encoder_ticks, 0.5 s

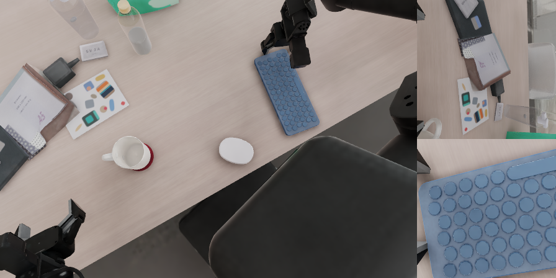R joints -30 -70 55 -84 43 -39 51, 337 -432 8, 2 0 -100, 54 84 1, 79. L joints 26 19 31 -152 15 68 -29, 357 332 207, 79 -19 -58, -25 -97 -2, 107. Camera 158 31 833, 13 -11 -99, -66 -75 0
1702,1247,2672,1095,2532,1605,2633,79,2342,2259,2398,322,2218,2826,1720,107

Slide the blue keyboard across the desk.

1823,1129,2683,922,2468,1787,2596,78,2342,2259,2398,322,2218,2826,1720,107
